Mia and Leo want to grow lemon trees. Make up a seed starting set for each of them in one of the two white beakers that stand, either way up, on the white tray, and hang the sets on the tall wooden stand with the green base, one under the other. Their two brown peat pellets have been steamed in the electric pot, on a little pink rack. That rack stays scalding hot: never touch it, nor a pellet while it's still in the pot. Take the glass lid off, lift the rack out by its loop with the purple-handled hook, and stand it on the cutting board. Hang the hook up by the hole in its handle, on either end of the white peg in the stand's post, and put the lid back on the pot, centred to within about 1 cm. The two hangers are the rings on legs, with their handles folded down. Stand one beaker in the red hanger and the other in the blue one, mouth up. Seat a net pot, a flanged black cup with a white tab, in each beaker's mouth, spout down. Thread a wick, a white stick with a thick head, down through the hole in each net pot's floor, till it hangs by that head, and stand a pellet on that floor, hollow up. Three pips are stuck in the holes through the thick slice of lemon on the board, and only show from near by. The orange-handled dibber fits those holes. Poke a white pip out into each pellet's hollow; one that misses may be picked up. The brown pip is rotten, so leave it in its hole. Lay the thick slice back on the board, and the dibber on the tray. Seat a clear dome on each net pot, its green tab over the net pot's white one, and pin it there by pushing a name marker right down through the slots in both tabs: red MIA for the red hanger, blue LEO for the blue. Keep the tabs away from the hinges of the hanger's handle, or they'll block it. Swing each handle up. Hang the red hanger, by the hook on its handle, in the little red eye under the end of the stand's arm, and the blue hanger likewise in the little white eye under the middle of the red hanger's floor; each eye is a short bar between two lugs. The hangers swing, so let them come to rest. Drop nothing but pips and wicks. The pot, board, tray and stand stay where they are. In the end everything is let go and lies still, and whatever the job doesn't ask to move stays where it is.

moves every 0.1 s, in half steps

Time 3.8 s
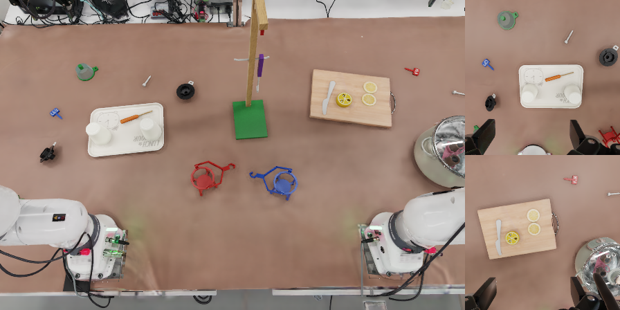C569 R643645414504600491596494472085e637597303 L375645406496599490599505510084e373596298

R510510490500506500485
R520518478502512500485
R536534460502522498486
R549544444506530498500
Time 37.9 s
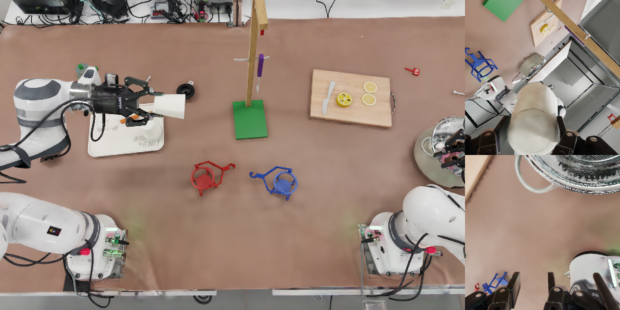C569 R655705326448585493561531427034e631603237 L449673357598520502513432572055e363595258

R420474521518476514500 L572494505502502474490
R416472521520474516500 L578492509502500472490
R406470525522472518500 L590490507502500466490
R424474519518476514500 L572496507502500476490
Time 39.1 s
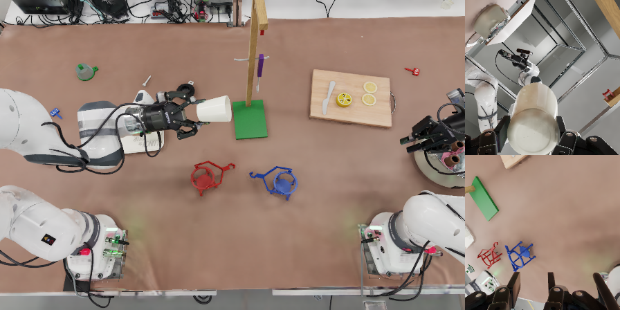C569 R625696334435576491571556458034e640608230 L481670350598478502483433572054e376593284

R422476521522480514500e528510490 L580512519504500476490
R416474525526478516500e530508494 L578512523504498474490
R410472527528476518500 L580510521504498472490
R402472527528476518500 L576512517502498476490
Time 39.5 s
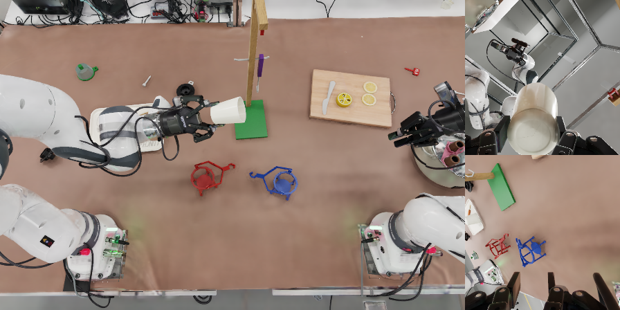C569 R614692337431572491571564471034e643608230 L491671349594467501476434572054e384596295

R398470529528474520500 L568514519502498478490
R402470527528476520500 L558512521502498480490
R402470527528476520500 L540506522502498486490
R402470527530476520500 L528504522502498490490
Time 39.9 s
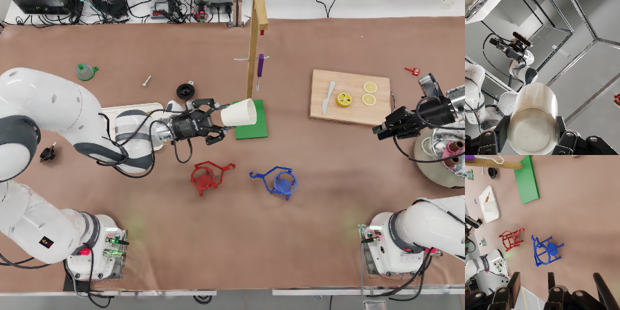C569 R601688341426567491567573488034e649608232 L497673349592461501472436572054e391600303

R404472527528478520500 L518500522502496492490
R404474527528478520500e532482540 L514496520504496494490
R402476529528478520500e526476550 L512494518504496494490
R408480531526478518500 L512496516502498494490
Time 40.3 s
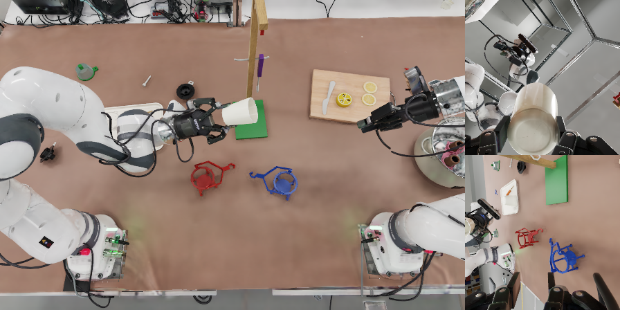C569 R589683343421561492561579504034e654607234 L498673350592460501471436571054e391600304

R408482533526478516500 L512498514
R406480537526478516500 L510502510
R406476541526478516500 L506504508
R404476543526478516500 L502504504
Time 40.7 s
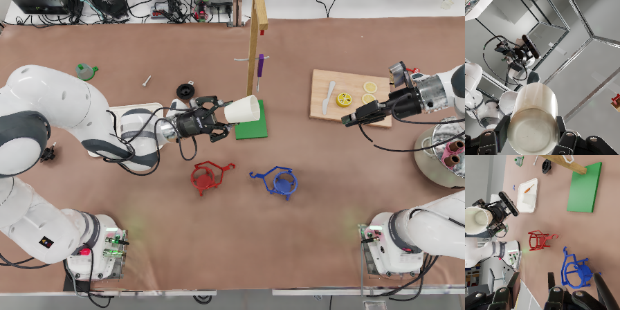C569 R575679346417555492552582523034e657604241 L499673352591458501469437571054e393602306

R402476543528480518500
R404478543528480516500 L496498500
R404480543528482516500 L496496498
R402478545528482516500 L496496498
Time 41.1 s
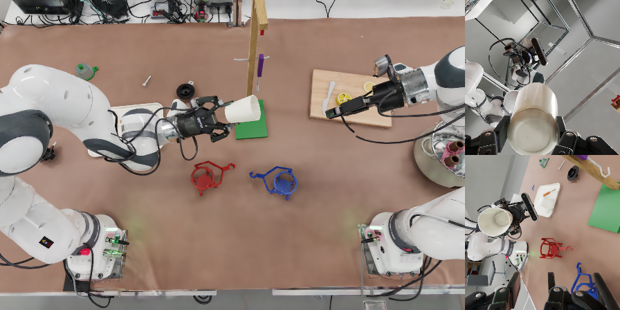C569 R562674350413549491542582539034e659601250 L500673352591458501469437571054e394602307

R404480545528484516500 L496496498
R402480545528484516500 L496496498
R398482545530484516500 L496496498
R400484545530486514500 L496496498
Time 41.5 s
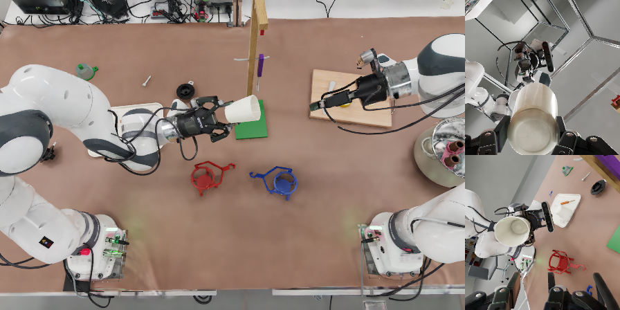C569 R549670353410542490530579554034e656597259 L500673352591458502469437571054e394602307

R400486545530486514500 L496496498
R406488543528488512500 L496496498
R414490541526490512500 L496496498
R438498535518494508500 L496496498
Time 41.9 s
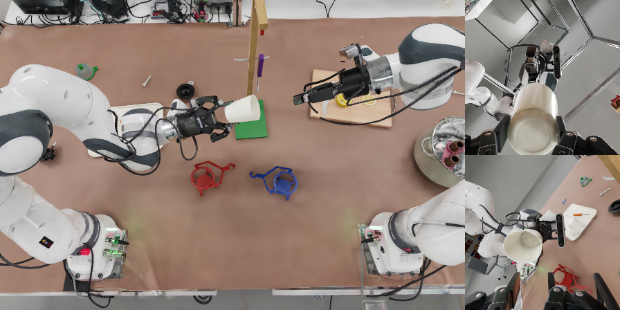C569 R538666356408537489521573565034e652595267 L499673352591458502469437571054e393602307

R444502531514496506500 L496496498
R450506528510498504500 L498496496
R450506524510498504500 L498498496
R452508522510500504500 L498500496
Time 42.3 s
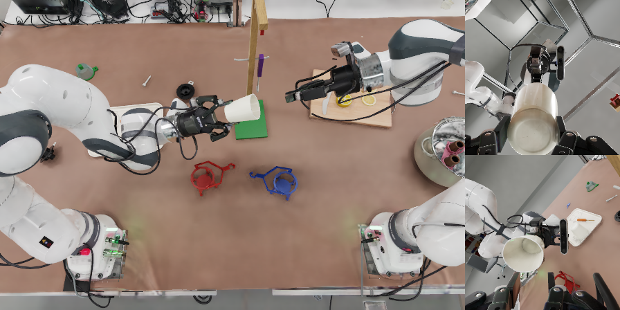C569 R533665358407535488518570569034e649594271 L499673352591457502469436571054e393602306

R456512520508500502500 L498502496
R460514518 L498502496
R462516516
R464516516
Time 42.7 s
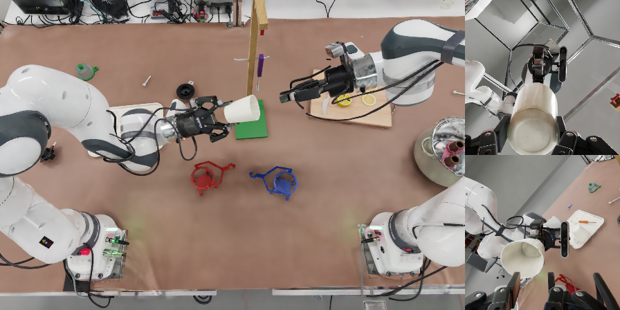C569 R529666358407535488517569570034e647593273 L499673351591458502469437571054e393602306

R464516516
R468514516
R474512518
R478512518
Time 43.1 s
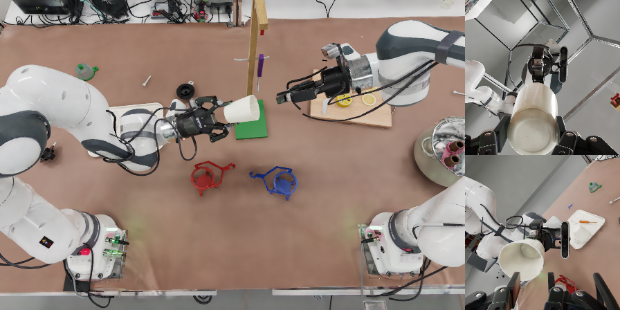C569 R527667358407535488517569570034e646593274 L499673351591458502469437571054e393602306

R480510518
R482510518
R482510516
R484510514
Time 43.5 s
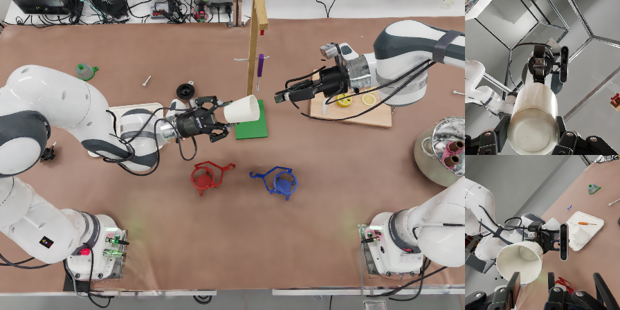C569 R526667359407535489517569571034e645593275 L499673351591458502469437571054e393602306

R488508510
R494504508
R500500506
R504496502
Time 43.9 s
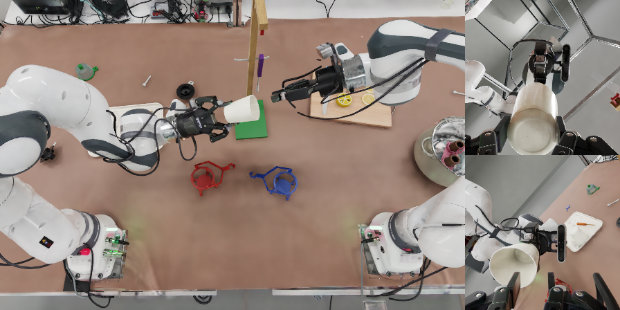C569 R524669360407535489518568571034e643593277 L499673351591458502469437571054e393602306

R506494498
R504496496
R502496494
R502496494
R502496494
R502496494
R504496494
R504496494
R492500490
R478506488500502502500
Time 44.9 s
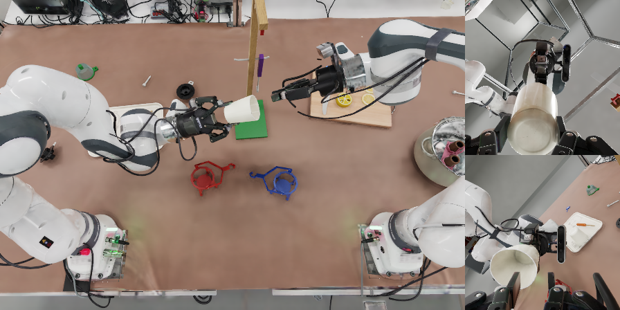C569 R524668360407534489517568571034e643593277 L499673351591458502469437571054e393602306

R464512484
R458522484
R466526490
R470530496500502498500
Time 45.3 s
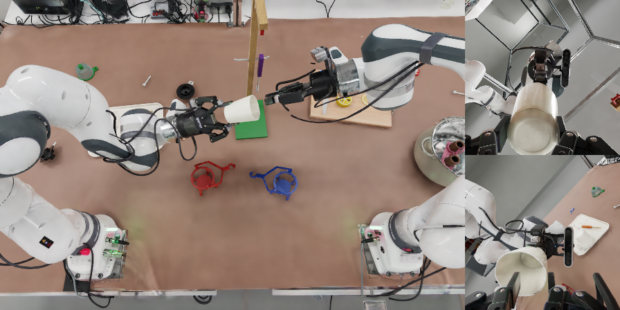C569 R519668357406532490516569571034e642593278 L499673351591458502469437571054e393602306

R470532502
R476530506
R476530508
R474528510
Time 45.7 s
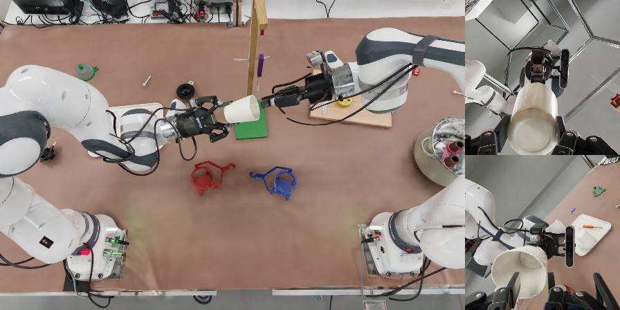C569 R516669356406532490516569570034e641593279 L499673351591458502469437571054e393602306

R472524510
R470524512
R468524512
R468524514
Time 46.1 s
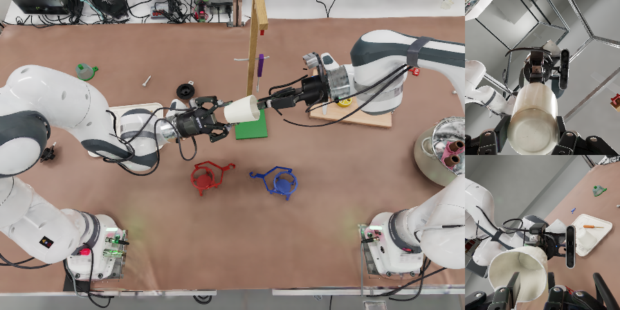C569 R514671355406531490516569570034e639593280 L499673351591458502469437571054e393602306

R472522514
R478520514
R482518514
R486516514
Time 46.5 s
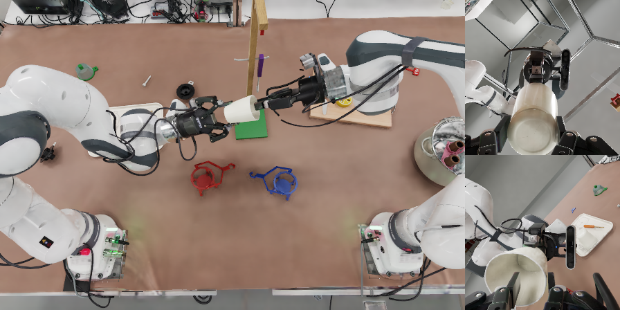C569 R512671355406532490516569570034e638593281 L499673351591458502469437571054e393602306

R486516514
R488514512
R490512510
R496508506
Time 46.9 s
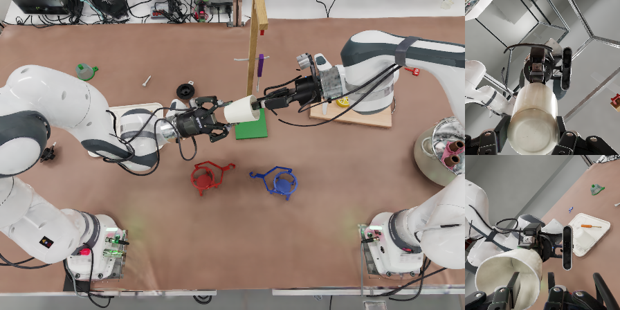C569 R511673357406533490517569571034e636593282 L499673351591458502469437571054e393602306

R500502504
R504498502
R504494500
R504494500
R506496498
R506496498
R506496498
R506496498
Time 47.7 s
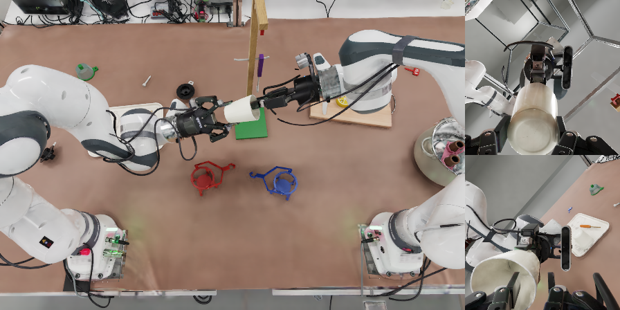C569 R510674357406534491518569571034e635593283 L499673352591458502469437571054e393602306

R504496496
R504496496
R502496494
R502496494
R504496494500500500466
